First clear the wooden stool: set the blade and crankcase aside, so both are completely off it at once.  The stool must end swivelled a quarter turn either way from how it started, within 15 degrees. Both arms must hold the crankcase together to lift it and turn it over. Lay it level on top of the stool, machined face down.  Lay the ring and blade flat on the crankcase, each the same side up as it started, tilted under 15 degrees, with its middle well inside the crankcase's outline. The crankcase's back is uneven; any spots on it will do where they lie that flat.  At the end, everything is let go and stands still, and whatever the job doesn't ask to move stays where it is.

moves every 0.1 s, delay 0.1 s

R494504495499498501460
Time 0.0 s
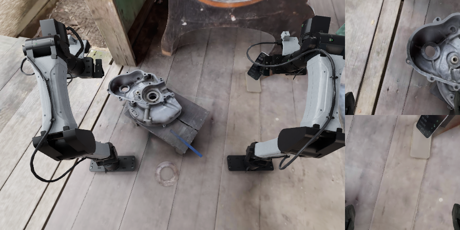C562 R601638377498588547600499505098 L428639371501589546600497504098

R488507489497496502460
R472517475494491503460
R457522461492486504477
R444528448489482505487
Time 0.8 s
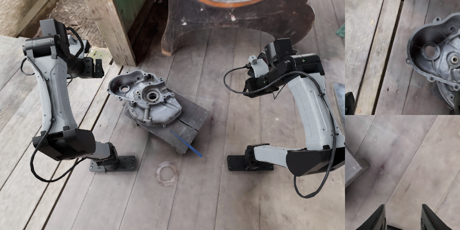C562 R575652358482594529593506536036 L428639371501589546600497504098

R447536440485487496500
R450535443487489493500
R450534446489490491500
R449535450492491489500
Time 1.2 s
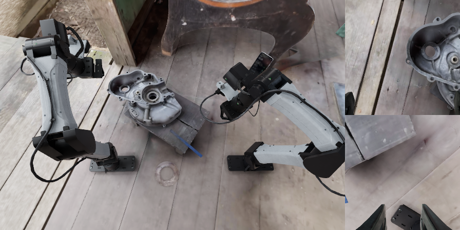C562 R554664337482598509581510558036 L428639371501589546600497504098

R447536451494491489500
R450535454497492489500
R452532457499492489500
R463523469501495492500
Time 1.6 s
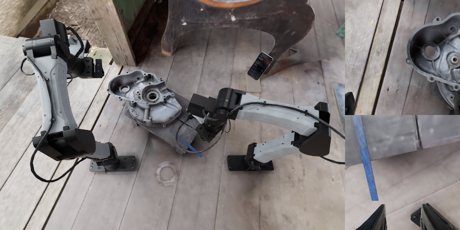C562 R535676320494600498568505573036 L428639371501589546600497504098

R470514478502497495500
R484503491
R494498498
R501497501
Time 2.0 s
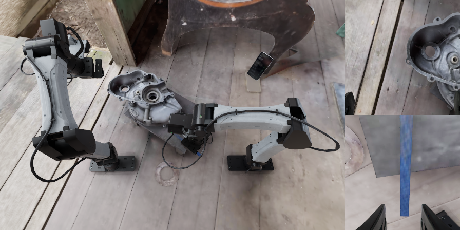C562 R525682313499600498564502577036 L428639371501589546600497504098

R503497501
R503497501
R503497501
R503498500
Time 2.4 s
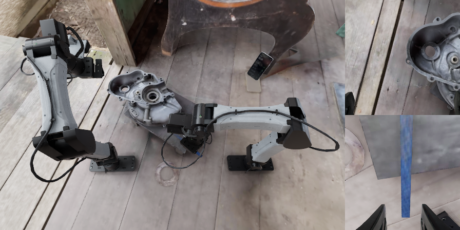C562 R525682313499600499565502576036 L428639371501589546600497504098

R505499500
R505500499
R504501500
hold
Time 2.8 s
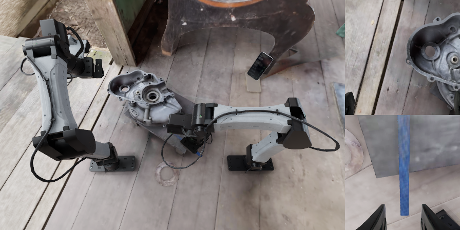C562 R525681313500600499565500576036 L428639371501589546600497504098

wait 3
R500504500
R500508500
R500518500
R500527500
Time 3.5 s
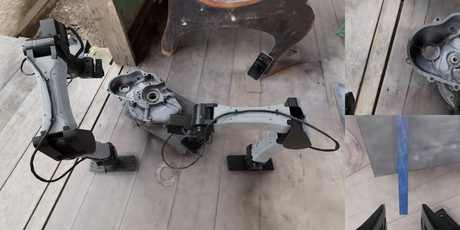C562 R526682313501600499565500576036 L428639371501589546600497504098

R499531500
R496529501
R494522501499499503500
R494515501499499503500
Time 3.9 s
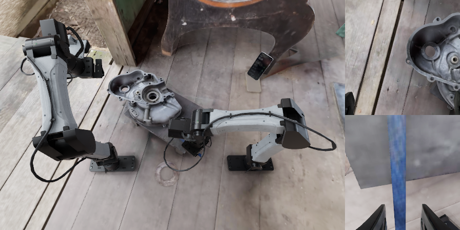C562 R528690313504600499565498576036 L428639371501589546600497504098

R494509501499499503500
R496506500
R498505500
R500505500
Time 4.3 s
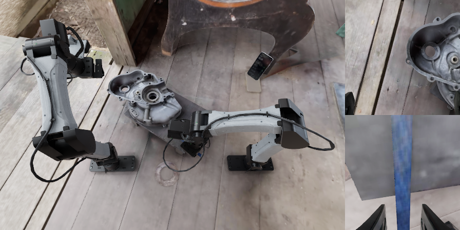C562 R526692313501600499565500576036 L428639371501589546600497504098

R500505500
R500504499
R499502499
hold
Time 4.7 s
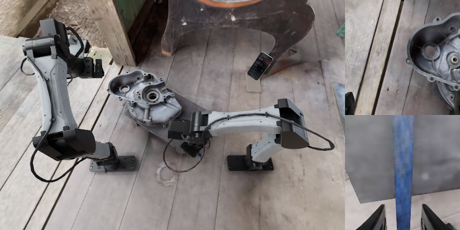C562 R526693313501600499565500576036 L428639371501589546600497504098

hold
hold
hold
hold
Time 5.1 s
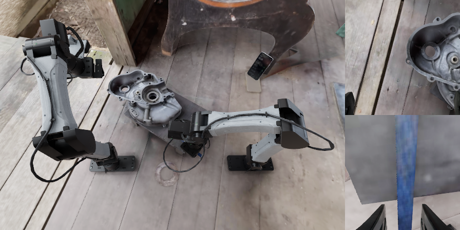C562 R526694313501600498564501577036 L428639371501589546600497504098

R501500500500500500473
R501500500501501500473
R500500500501501500486
hold
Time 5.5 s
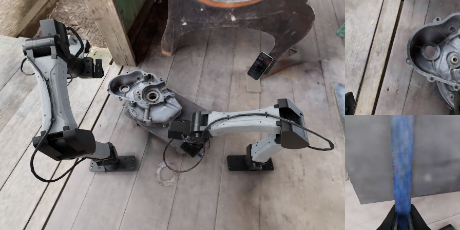C562 R526694313501600498564501577012 L428639371501589546600497504098

hold
hold
R500499501501501500506
hold
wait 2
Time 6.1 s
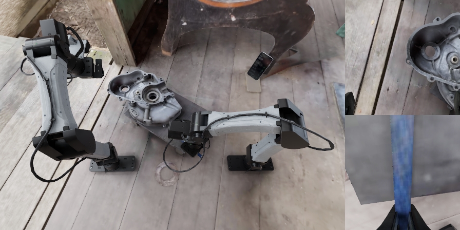C562 R526694313501600498565501576012 L428639371501589546600497504098

hold
hold
hold
R500494500
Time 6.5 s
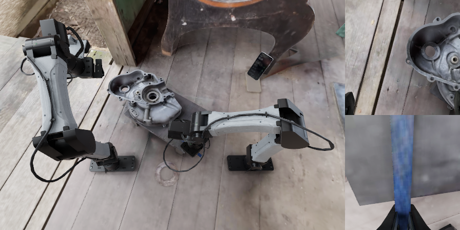C562 R526694313501600499565500576012 L428639371501589546600497504098

R500489500
R507480504499501500500
R512473508499503501500
R532475518500509501500
R548479527500513501500
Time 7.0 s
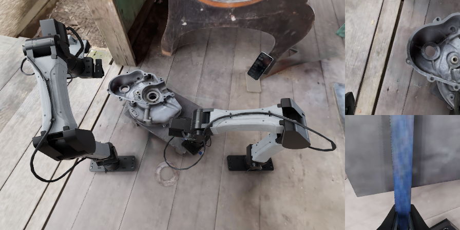C562 R528690315501600499568500574012 L428639371501589546600497504098

R566489535499518500500
R576499538499519497500
R578506538498518497500
R575509536498516498500
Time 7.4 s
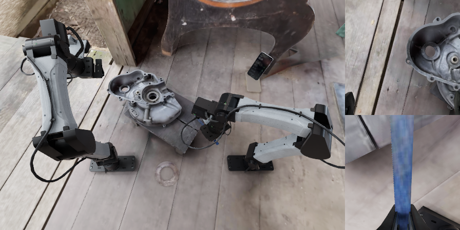C562 R548687328499600500585501553012 L428639371501589546600497504098

R572516536499514499500
R568522535499512500500
R564529536500510500500
R560532540502509501500
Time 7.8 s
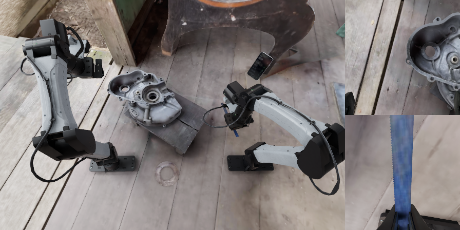C562 R574692339501600496597500525012 L428639371501589546600497504098

R558534543503507502500
R556535546504507502500
R546535542505504501500
R536534537506501501500
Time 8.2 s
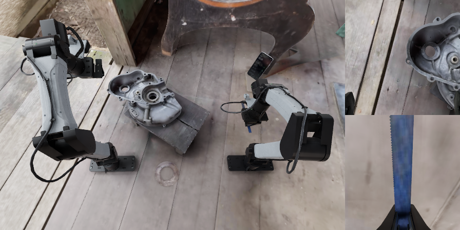C562 R596704349500600493600501503012 L428639371501589546600497504098

R519527527507497501500
R509523518506497501500
R502514511505496501500
R500509508504497501500
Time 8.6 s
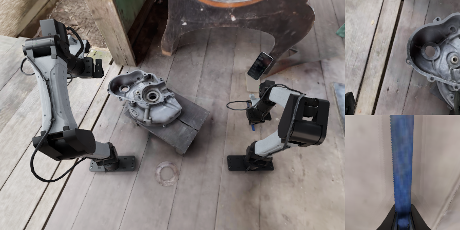C562 R603713355500600495600500501012 L428639371501589546600497504098

R499504506503497501500
R498503504502497501500
R498502502501497501500
R498502501501497502500
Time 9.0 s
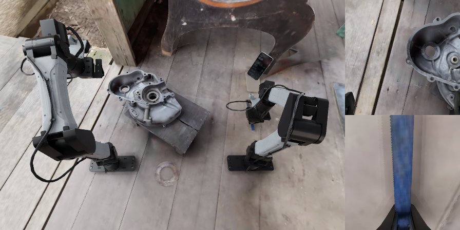C562 R604714357500600498600500502012 L428639371501589546600497504098

R498502500
R498502500
R498501500
R498500500
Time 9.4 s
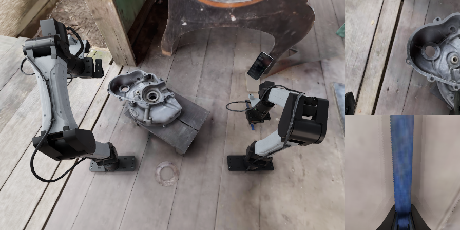C562 R604714357500600499600500504012 L428639371501589546600497504098

R498500500
R498500500
R498500500
hold
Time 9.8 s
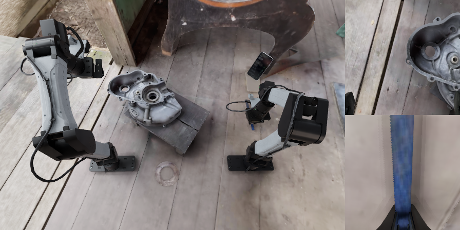C562 R603714357500600499600500505012 L428639371501589546600497504098

hold
hold
hold
R499500500499501500521 L500502501500501500460
R499500500499501500520 L501504503501501500460
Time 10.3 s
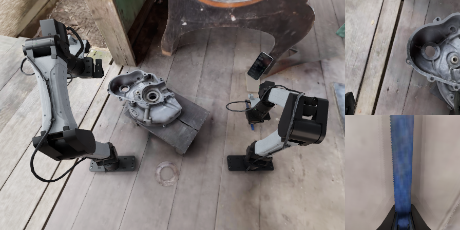C562 R603714357499600499600501505016 L428639371501589546600497504089

R501497500500501499512 L502510506502503500460
R505494500500501496500 L502514510503505500476
R499481500501501497500 L503515514506507500486
R494469501502502498500 L504514518508508500500
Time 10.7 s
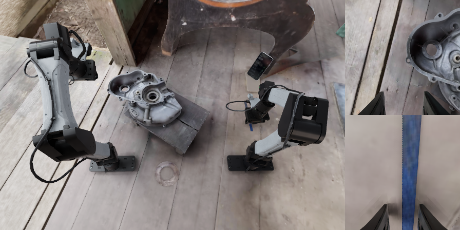C562 R601714357496600499600504505031 L428643372502590544600496502037

R476455504506504504500 L505514520509509500500
R460447507510506509500 L505513521510509500500
R440448504510507518500 L504513522510510500500
R427451502510508524500 L504513522511510500500
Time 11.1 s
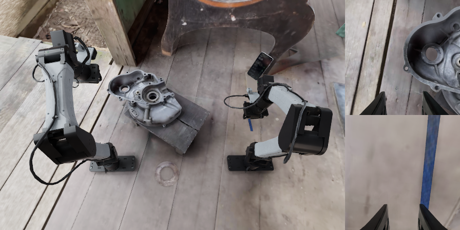C562 R593702360491599508599509505031 L429651376506588547600496496036

R421453503507508529500 L505512522511510501500
R418453506504508532500 L506512522511510501500
R418450509501507534500 L505511522511510501500
R417448511499505535500 L504511522511510501500
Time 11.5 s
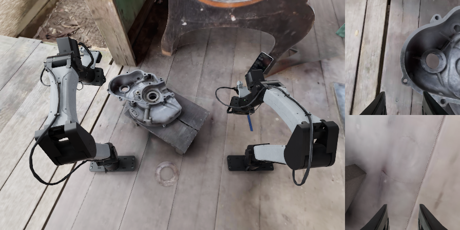C562 R568690360465593515594534505031 L430658380510586550599496488036

R420452513499504534500 L505512522511510501500
R423457514499503534500 L505512522511510500500
R431470513501505532500 L505513523511510500500
R436478513504506531500 L505514523511510500500
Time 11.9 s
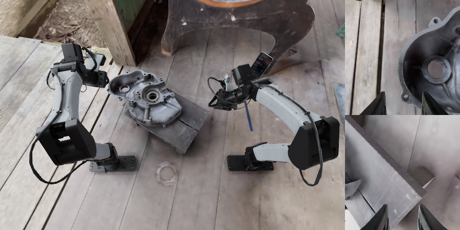C562 R544679362438577513578562503031 L431664384514583554598497480036

R442487512506507531500 L505513522510510501500
R444486514508507532500 L505512520509509501500
R446481517510506533500 L504506516507507500500
R446477519510504534500 L503502512506505500500
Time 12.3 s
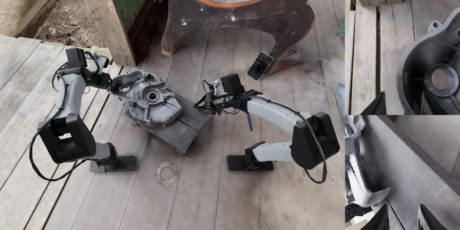C562 R528682361421560515561580499031 L432669388517579558596498473036

R455474519509503530500 L502499509505504500500
R463470518509502527500 L503500506503503499500
R475467516510502520500 L503501505502503499500
R484470512509502514500 L503501504502503499500
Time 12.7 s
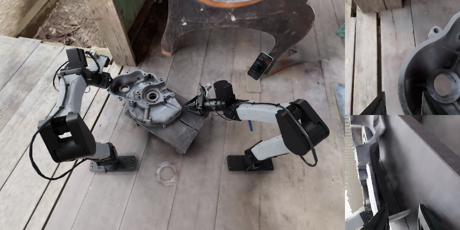C562 R517683364411541517542591499031 L432669390518578560596500471036

R491474509508502510500 L503501503
R494480507507501507500 L502501502
R495484505505501505500
R496487505505501504500
